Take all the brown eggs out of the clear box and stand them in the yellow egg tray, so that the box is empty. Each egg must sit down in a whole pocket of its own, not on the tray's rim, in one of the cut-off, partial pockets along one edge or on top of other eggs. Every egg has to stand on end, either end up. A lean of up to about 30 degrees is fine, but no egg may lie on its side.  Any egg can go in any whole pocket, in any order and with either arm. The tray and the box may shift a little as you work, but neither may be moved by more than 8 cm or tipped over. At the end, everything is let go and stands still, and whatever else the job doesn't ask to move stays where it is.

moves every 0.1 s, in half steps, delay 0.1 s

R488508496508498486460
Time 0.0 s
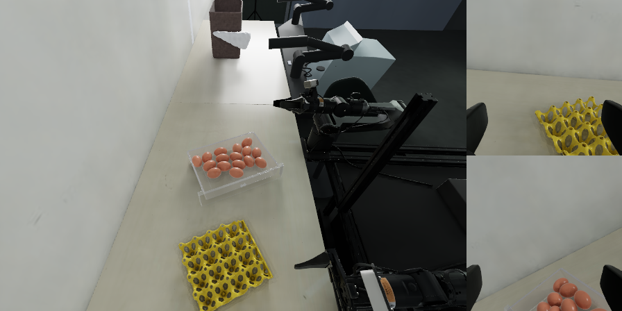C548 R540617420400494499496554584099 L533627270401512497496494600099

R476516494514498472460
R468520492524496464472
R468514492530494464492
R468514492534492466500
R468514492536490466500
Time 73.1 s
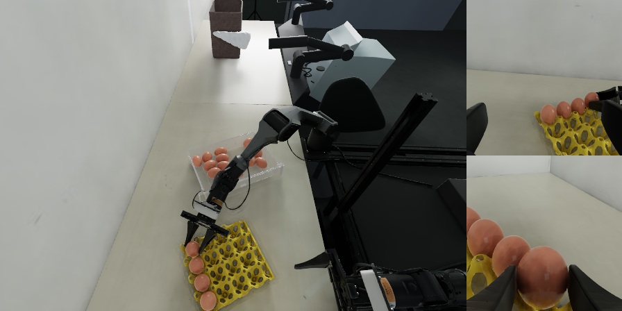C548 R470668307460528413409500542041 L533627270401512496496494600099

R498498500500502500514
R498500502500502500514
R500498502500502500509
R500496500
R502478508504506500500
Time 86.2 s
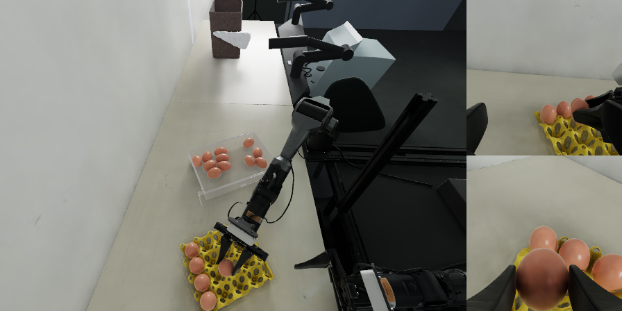C548 R495659289452543423416504554042 L533627270401512496496495600099

R494516454486484516490
R494516454484484516490
R496516466488486512490
R496516476492490508504
R492514484494494504500
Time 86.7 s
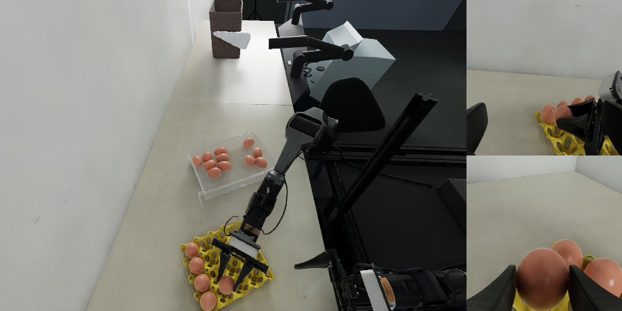C548 R496663281458534416411500545042 L533627270401512496496495600099

R490512488494498502490
R490512490
R490510492496498502490
R492512492
R492514494
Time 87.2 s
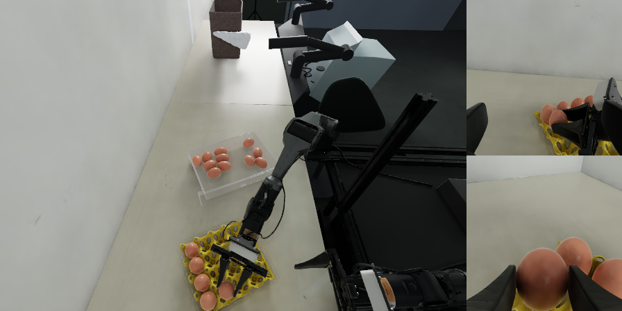C548 R496666279459532415410500543042 L533627270401512496496495600099

R492512496498500502504
R492506498498500502490
R492500498498502502493
R492498498496502502493
R492498498498500502493
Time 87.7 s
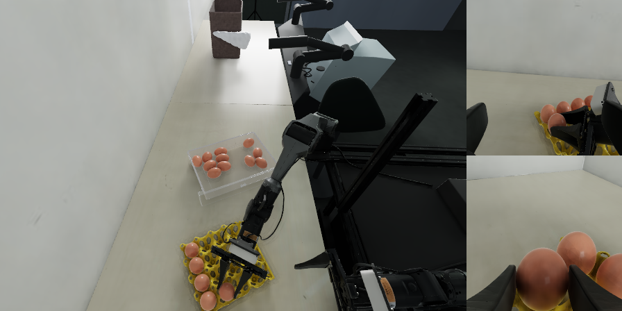C548 R496667279460533415410500543042 L533627270401512496496495600099

R492498498
R494500498
R494500500
R496500502
hold
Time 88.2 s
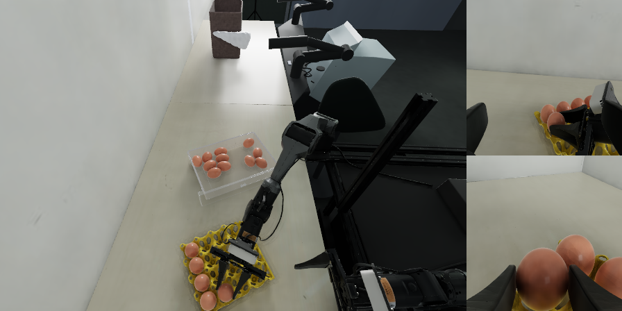C548 R495667279459532414410500543042 L533627270401512496496495600099

hold
hold
hold
R502500498500500500514
R500500500498500500513
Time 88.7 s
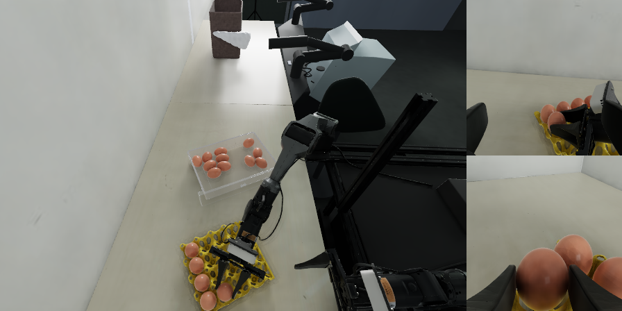C548 R495667279459531414410500543050 L533627270401512496496495600099

R500498500498500500508
R500498500
R502482508504504500500
R504464516508508500500
R508450530520514496500
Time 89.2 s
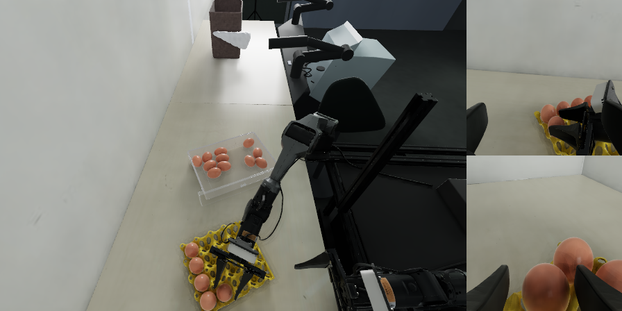C548 R494664280458533416411499545054 L533627270401512496496495600099

R512442540530518494500
R518448548536520490500
R522456554538520486500
R524468560538520484500
R524474562538520482500
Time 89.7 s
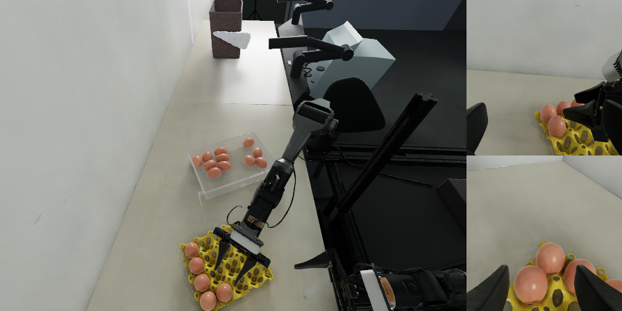C548 R496652288450550429416494554054 L533627270401512496496495600099

R520488546528514488500
R514500526516508492500
R510504512508504496500
R508504508506502498500
R508502506
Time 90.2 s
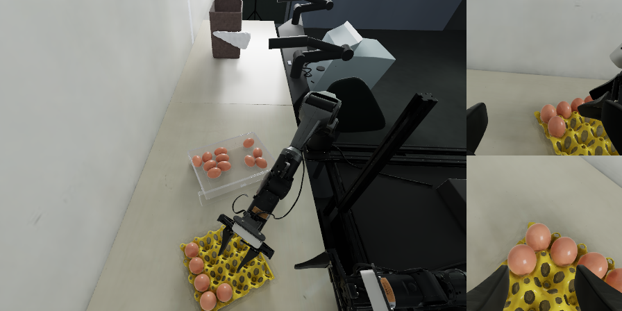C548 R498650293448559438419491559054 L533627270401512496496495600099

R508500504
R506500504
R504500502
hold
hold
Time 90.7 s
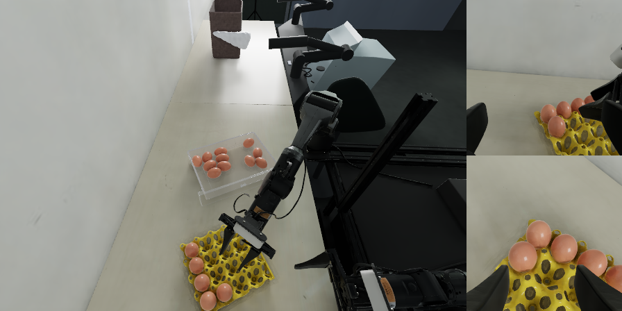C548 R498650294449560439420491559054 L533627270401512496496495600099

hold
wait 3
R492502530506502500495
R486506560514504500495
R484506560516504500500
R475506572518506502500
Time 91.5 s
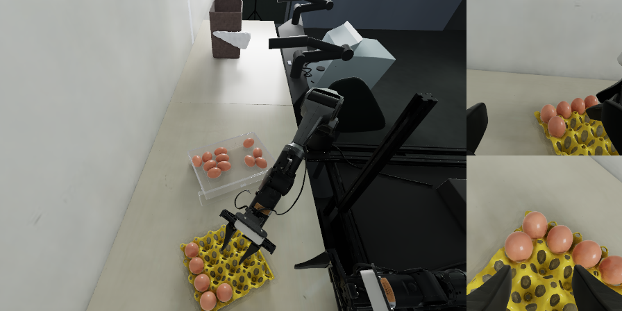C548 R498651301448564444420487559049 L533627270401512496496495600099

R475508578520506502500
R473510586524506502500
R478508566520504502500
R477508568520504502500
R477508576522504500500
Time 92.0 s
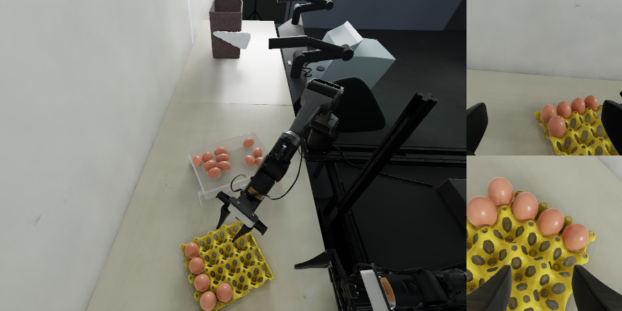C548 R494652314446570454423480560049 L533627270401512496496495600099

R473508588526504500500
R477508568520504500500
R479510568520504498500
R481510574522504498500
R477510588526504498500
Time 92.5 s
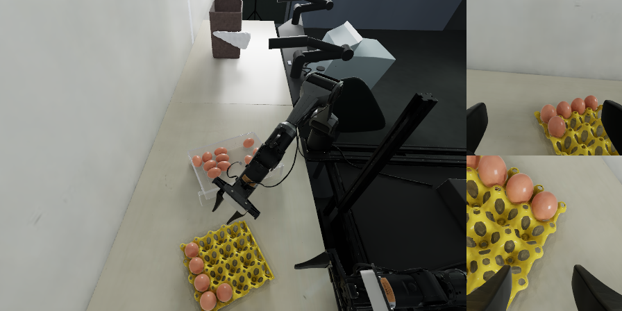C548 R490653329445576466424470558049 L533627270401512496496495600099

R481508568518504498500
R481510568520502496500
R481510574522502494500
R479512588524502494500
R485510570518504494500
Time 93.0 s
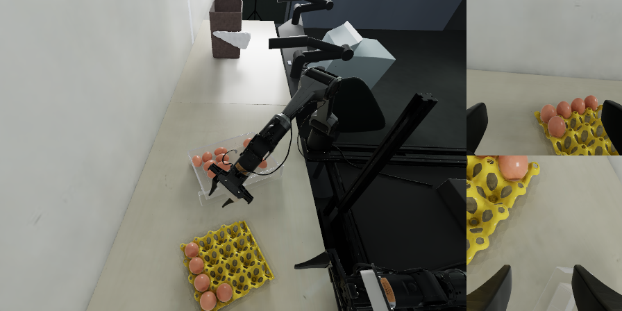C548 R486654344446581479424463554049 L533627270401512496496495600099

R485510570520502492500
R483510574522502492500
R479510586524500490500
R482504566518502492500
R482502566518500490500
